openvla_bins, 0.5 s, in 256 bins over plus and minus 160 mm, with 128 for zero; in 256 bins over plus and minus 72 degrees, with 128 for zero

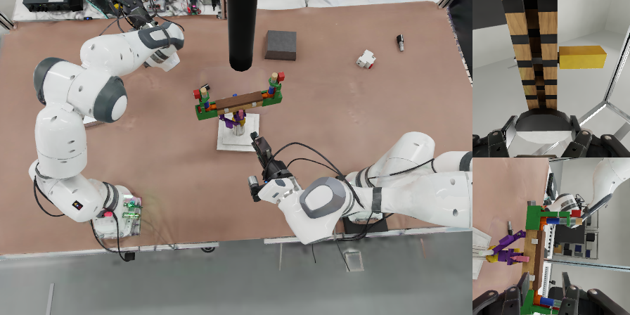R 60 -57 831, -41 -77 49, -16 -48 -87, 44. L -446 -647 977, -54 -79 -29, -78 60 -19, 68. Camera 1164, 0 -29 -96

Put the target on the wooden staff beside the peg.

128 128 128 128 128 128 134 129 128 129 128 128 128 85
